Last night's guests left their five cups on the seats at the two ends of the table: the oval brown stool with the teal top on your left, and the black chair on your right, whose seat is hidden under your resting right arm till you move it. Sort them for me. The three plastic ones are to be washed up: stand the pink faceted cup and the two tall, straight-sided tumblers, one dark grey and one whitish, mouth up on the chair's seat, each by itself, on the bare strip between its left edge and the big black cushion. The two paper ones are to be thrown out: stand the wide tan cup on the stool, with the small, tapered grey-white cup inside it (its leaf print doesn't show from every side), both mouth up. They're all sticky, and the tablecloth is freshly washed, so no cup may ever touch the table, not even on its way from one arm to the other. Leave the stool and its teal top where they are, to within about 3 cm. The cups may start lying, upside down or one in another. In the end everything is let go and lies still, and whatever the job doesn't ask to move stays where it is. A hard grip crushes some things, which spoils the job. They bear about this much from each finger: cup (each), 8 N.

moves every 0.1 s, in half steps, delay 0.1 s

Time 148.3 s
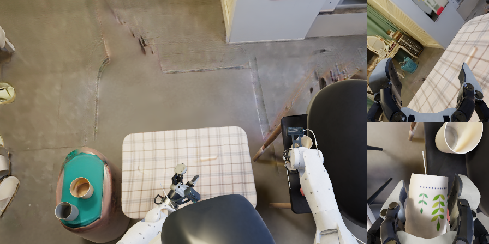C566 R614824358515591539599488492063e615755256 L505807336553492584561573469094e430762238

R442496502499500512500 L502482500
R442496500497500512500e478516507 L502474500
R430494499495502513500 L500464502
R419492503496502516500 L501456502e485496484
R446494503499502512500 L502468500e493498486
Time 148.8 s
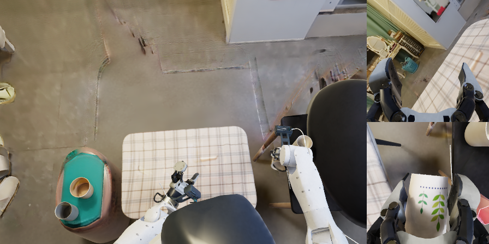C566 R598823358505593536599499490063e610759258 L505800337553492584560574469094e426760236

R442496500499502512500 L490468498501498496500
R432494500497502514500 L481462495499498496500
R418492500496500516500 L477458494497498497500
R442494500497500512500e495500513 L483468496
R442494500497500512500e497498514 L478472490497498495500
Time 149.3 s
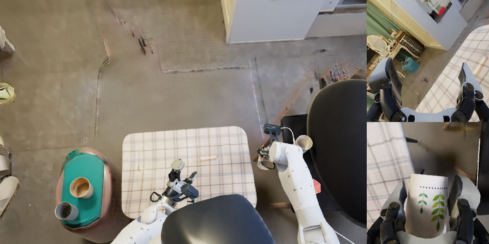C566 R582822358494594533599510488063e605761260 L502791336552492585562572469094e420758232

R438494501497502512500 L468474486494498492500
R422492499496502516500 L463472485493498494500
R441496498497500512500 L474480489495498497500
R442494500497500512500 L474484489495498495500
R432494500497502514500e487500517 L468484488492498492500
